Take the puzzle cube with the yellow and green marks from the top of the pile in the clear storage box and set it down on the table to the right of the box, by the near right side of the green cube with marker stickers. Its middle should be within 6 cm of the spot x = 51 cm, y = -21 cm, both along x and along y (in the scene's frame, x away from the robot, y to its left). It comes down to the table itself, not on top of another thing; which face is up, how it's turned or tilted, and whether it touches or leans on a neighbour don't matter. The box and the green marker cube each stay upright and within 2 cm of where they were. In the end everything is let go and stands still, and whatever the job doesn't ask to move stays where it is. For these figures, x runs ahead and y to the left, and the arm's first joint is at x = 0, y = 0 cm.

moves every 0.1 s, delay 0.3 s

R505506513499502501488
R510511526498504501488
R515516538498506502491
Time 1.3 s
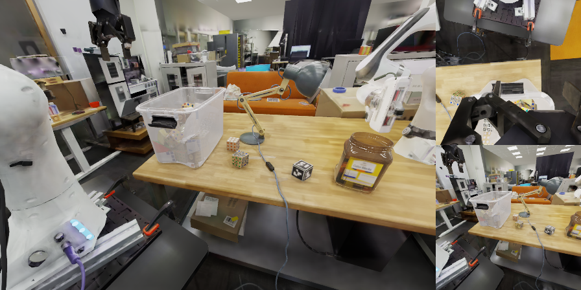C530 R425506391497599485407502538088e388438289

R519518546497508503500
R521518551496509503500
R516511541496507503500
R515510542496507503500
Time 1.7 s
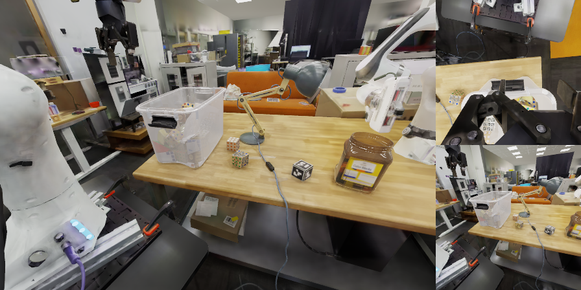C530 R427510397495599485409502541076e391435295

R515510544497507502500
R517511548497508502500
R514508538498506502500
R515510540498507502500
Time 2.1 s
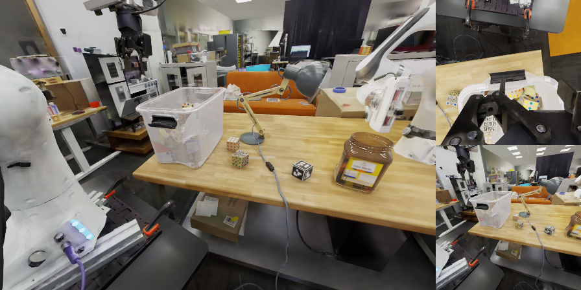C530 R432516408492598482411501546076e397432308

R516511543498507502500
R517512548497508502500
R514509539498507502500
R515512541497507502500
